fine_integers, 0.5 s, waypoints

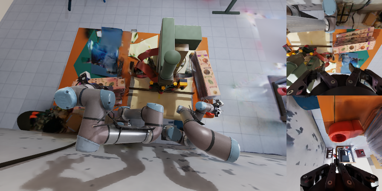R 246 -693 164, 0 -87 -50, 100 0 0, 5. L 265 289 572, 50 -1 -87, 1 100 0, 87. Camera 46 -2 1182, 28 6 -96, 9 -100 -3
24565,-69304,16391,15804,15846,-9147,472,26467,28853,57201,109,26236,-62,8708

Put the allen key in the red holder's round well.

24767,-69404,12618,15793,15873,-9149,15,26467,28854,57201,109,26236,-62,8713
